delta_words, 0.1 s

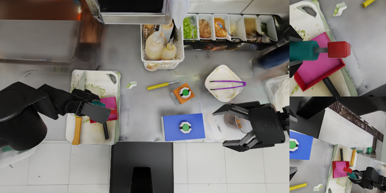R 209 390 -32, -69 71 -18, -25 0 97, 75. L -198 578 51, 15 99 5, -36 10 -93, 30. Camera 707, 1 99 14, 100 -1 0

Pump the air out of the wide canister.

R right 0 tipaway 0 open 1 L right 11 up 4 tipright 1 close 11
